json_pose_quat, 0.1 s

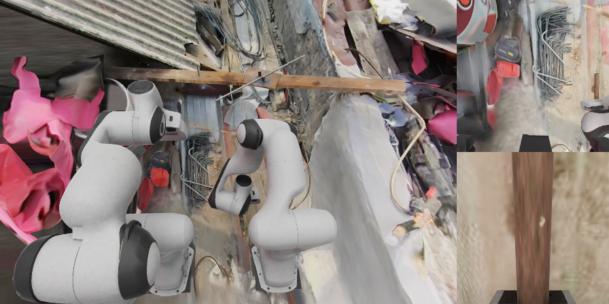R 266 -93 -97, -6 2 -100, 9 -100 -2, 20. L 334 214 418, 0 1 -100, 0 -100 -1, 78. Camera -192 -11 1216, 51 -2 -86, -3 -100 1
{"right": {"position": [0.266, -0.093, -0.097], "rotation": [0.011, -0.999, -0.043, 0.027], "gripper": 0.020}, "left": {"position": [0.334, 0.214, 0.418], "rotation": [0.004, -1.000, 0.001, 0.001], "gripper": 0.078}}

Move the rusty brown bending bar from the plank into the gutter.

{"right": {"position": [0.264, -0.097, -0.103], "rotation": [-0.001, -0.999, -0.046, 0.019], "gripper": 0.000}}
